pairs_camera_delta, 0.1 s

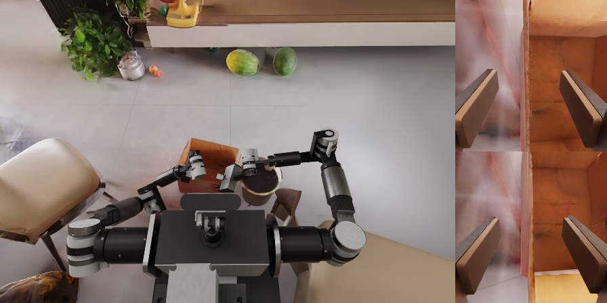R -53 170 1344, -53 26 81, 27 -85 45, 44. L -221 129 1366, -25 40 88, 26 -85 46, 44. Camera 1491, 1 -55 -84

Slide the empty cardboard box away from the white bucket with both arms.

R: position x=+1 y=+14 z=+19 rotation rx=-0.1 ry=+0.1 rz=+0.0 grip=-1 | L: position x=-1 y=+14 z=+19 rotation rx=-0.1 ry=-0.2 rz=+0.1 grip=-1
